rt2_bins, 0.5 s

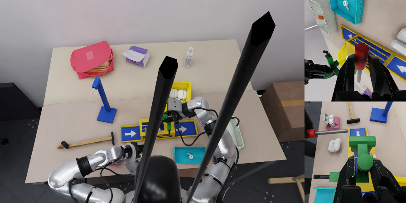R 336 -51 181, 2 75 -66, 100 -3 -1, 18. L 216 23 147, 28 -68 -67, -3 70 -72, 18. Camera -49 21 1004, 49 -3 -87, -5 -100 1

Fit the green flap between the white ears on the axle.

0 131 123 123 122 130 137 239 122 104 109 128 129 127 246
